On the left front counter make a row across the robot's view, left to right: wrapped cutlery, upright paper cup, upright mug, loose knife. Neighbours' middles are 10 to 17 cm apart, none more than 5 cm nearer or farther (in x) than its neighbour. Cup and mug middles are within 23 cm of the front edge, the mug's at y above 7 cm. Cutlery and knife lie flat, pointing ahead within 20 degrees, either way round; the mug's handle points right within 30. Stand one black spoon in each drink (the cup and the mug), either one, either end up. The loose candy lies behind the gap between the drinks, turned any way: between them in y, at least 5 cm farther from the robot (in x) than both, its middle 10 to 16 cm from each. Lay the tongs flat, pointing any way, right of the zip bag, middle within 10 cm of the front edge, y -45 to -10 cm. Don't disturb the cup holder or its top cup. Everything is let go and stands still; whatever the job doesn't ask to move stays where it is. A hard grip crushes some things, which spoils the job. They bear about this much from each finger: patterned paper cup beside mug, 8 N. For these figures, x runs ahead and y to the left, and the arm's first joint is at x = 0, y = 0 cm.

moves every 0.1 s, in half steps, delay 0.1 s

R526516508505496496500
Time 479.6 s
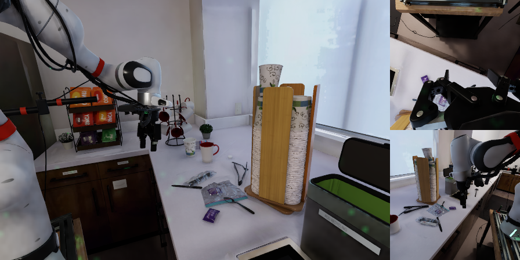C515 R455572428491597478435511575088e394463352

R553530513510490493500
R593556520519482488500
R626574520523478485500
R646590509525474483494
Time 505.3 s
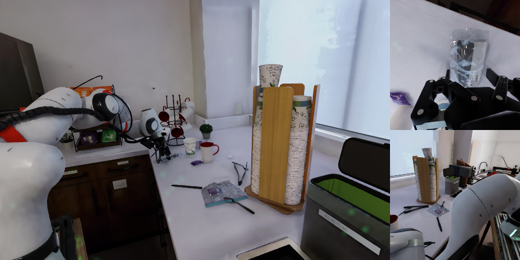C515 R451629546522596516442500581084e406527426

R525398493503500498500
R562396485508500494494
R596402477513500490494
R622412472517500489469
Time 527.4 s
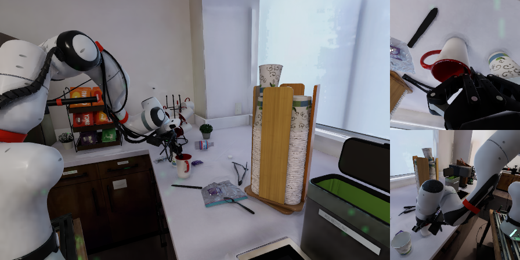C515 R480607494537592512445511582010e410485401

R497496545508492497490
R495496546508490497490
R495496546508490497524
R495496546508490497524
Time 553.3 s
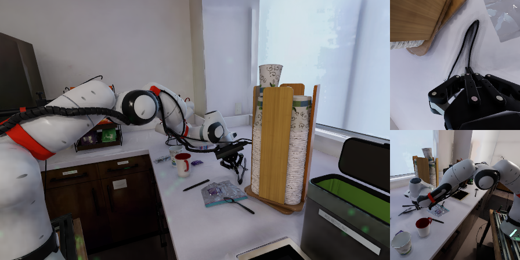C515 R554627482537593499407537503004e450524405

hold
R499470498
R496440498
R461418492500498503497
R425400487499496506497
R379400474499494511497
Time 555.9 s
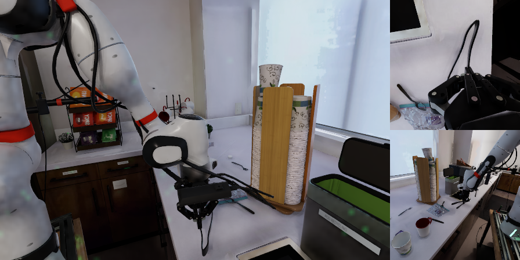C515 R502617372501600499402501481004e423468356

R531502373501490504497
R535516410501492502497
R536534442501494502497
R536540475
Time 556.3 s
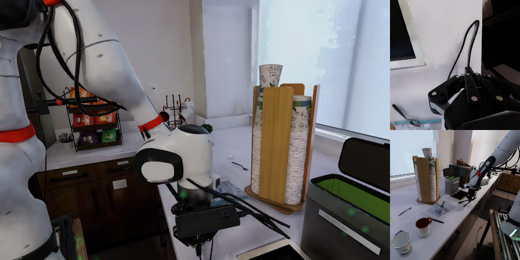C515 R501620355498600501402498478004e425468353

R541540491
R547530499498496497497
R552522503498496494497
R554510504500498493497
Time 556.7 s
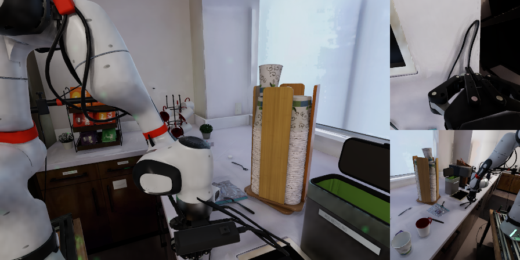C515 R499626353496600500403496477004e429470354

R554502504500498493497
R554498504501498494524
R554494504501498494524
R551494504501498494522
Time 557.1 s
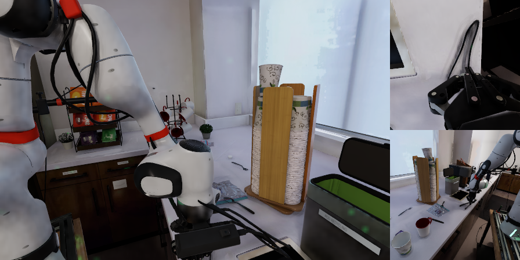C515 R499627353496600500403496477015e431471354

R549494505501498494512
R542496503
R531500501
R517502499
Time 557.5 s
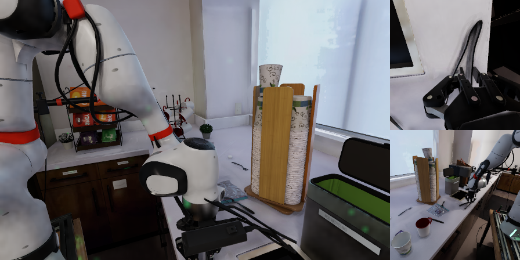C515 R505626354499600500403499476027e432472355

R504502499
hold
R496498501
R497496502
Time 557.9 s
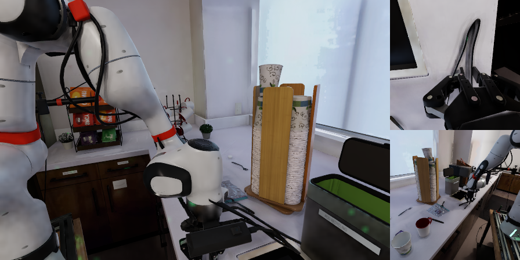C515 R506627354499600500403499476027e434473355

R497496500
R497496500
R497496500
R497496500
R497496500
R497496500
R497496500
R497496500
R497496500
R496498501
R494498499
R494500499
R494500499
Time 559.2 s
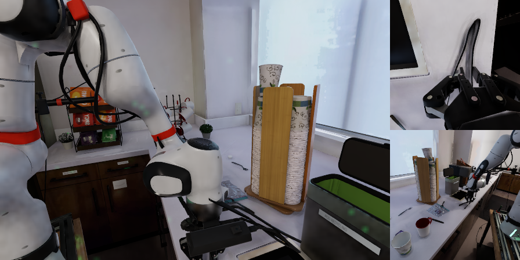C515 R506626354499600500403499476027e433472355

hold
hold
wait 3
R500472500
R500446500
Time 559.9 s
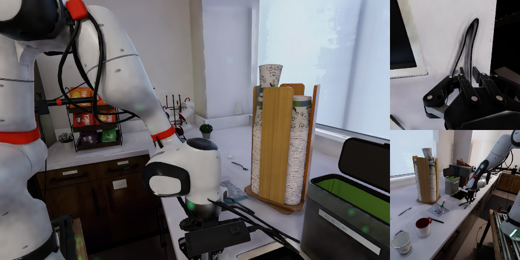C515 R506626354499600500403499476027e432471354

R513426523506500501500
R522416546511500504500
R544438587520500507500
R564466620530500510500
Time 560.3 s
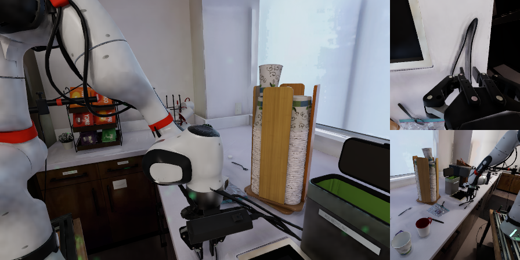C515 R508615358498600506403500476027e427469353

R578492642536496510507
R587512647537494512507
R593524645535494513514
R596530643537496515508
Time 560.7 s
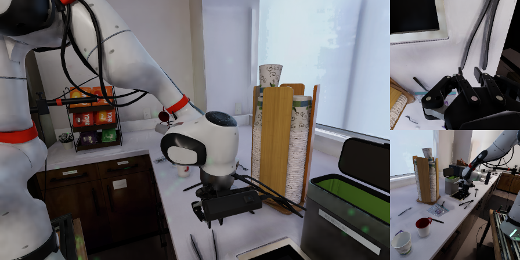C515 R517611379495597525403501475036e431471356

R598532642537496515512
R599530643539496515506
R599528643539496515506
R599528643539494515500
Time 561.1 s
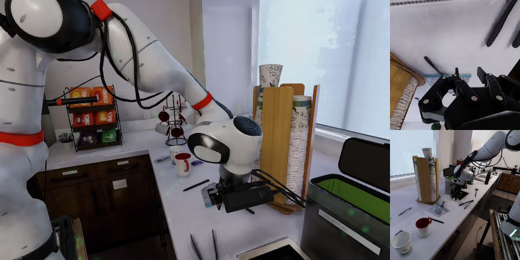C515 R528611400489589543403501474048e443479359

R592534631535496513500
R584542617533496513500
R561560579523496510500
R542574548513498507500
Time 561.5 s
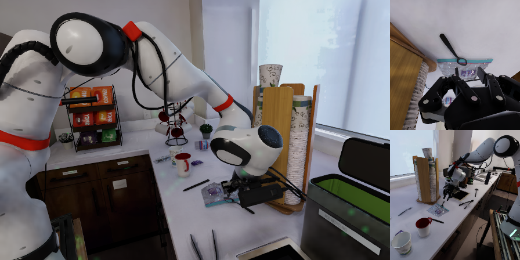C515 R538614417484581556404500472049e454488361

R527562525506498505500
R518544517505498504500e538542494
R515526513e527530492
R514516512
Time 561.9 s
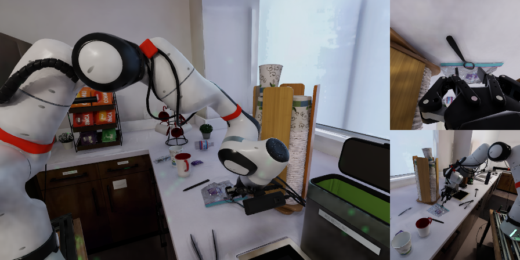C515 R540619420482579559404500472049e459494362

R512516506
R510518507
R506520505
R504518502
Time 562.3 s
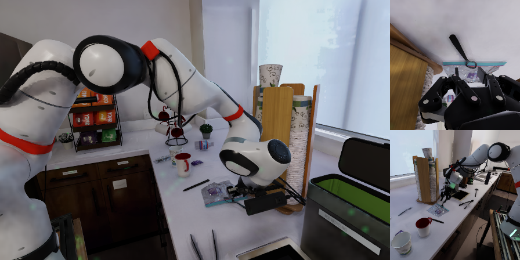C515 R541620420483578560404500472049e460495361

R503512500
hold
hold
R499494498
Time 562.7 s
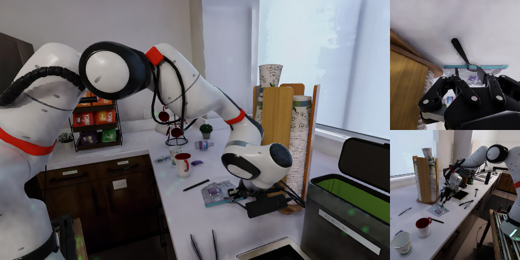C515 R542622420482579559404500471049e462497361

R497494500
R494494499
R494496499
R494496499
R494496499
R494496499
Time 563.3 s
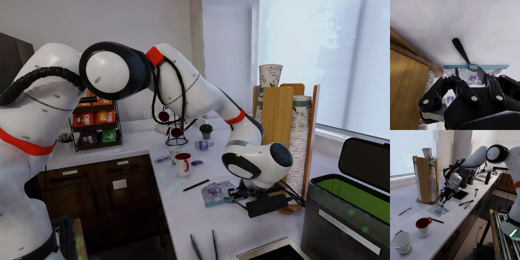C515 R542622421482579559404500471049e462497361

R496496498
R496496498
R496496498
R496498498
R496500498
